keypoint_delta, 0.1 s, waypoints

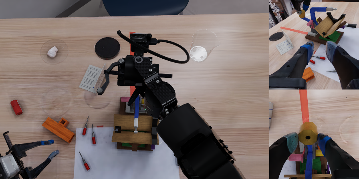R 10 702 288, 2 95 33, 100 0 -6, 31. L -191 662 90, 86 11 50, 49 14 -86, 19. Camera 814, 0 94 33, 100 0 0

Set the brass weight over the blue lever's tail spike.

R501501499493500501505500500 L500500501499501498500501498
